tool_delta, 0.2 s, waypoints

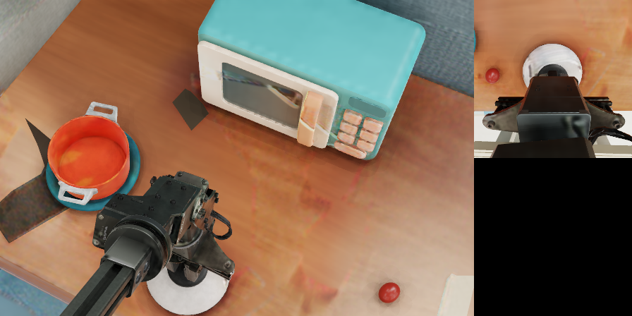R -50 715 210, 0 100 -1, 89 0 -46, 12. Camera 768, 0 91 41, 100 0 0

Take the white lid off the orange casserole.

R502499508500500499488
